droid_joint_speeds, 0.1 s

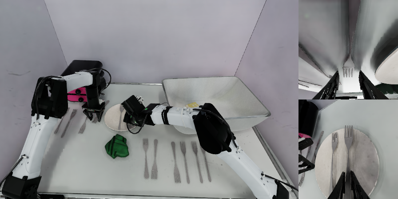R joints 56 149 123 -22 19 55, 405 104 39, 62 34 -71, 3 -91 -41, 10. L joints -13 145 122 -81 1 -4, 414 301 14, -24 3 -97, -16 -99 1, 42. Camera -166 4 677, 75 1 -66, 3 -100 2

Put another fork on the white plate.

[0.00, 0.03, 0.09, -0.11, -0.02, 0.05, 0.75, 0.00, -0.03, 0.07, -0.10, 0.00, 0.00, 0.54]
